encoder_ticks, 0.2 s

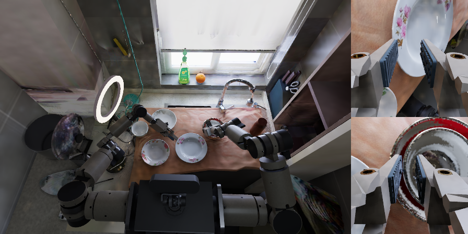R joints 34 104 98 78 -14 15 8, 493 -187 95, 50 6 -86, 33 -93 13, 15. L joints -149 -102 139 -51 -78 81 -26, 430 25 74, -27 -67 -69, -24 -65 72, 25. Camera -86 -21 1238, 50 3 -87, 3 -100 -2
2430,3235,3165,2934,1886,2216,2137,15,352,890,3634,1462,1159,2964,1752,25

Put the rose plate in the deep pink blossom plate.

2450,3228,3175,2932,1886,2238,2132,13,352,890,3634,1462,1159,2964,1752,26
